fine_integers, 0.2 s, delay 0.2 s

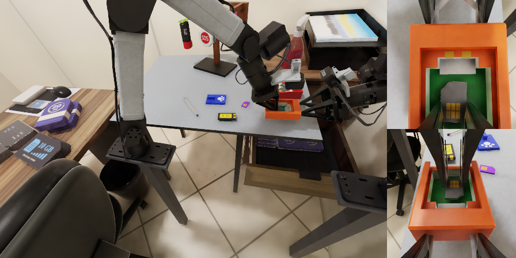R 221 -157 54, -3 91 -42, 100 3 -1, 40. L 223 -70 53, 3 -51 -86, -100 -2 -2, 20. Camera -241 4 438, 62 29 -73, 28 -95 -14
22143,-15696,5383,-14961,-15307,-9500,4022,22306,-7037,5308,19418,-19187,5509,2021

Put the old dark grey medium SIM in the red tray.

22183,-15727,5451,-14955,-15273,-9557,0,22878,-6714,10928,19522,-19041,5644,1402
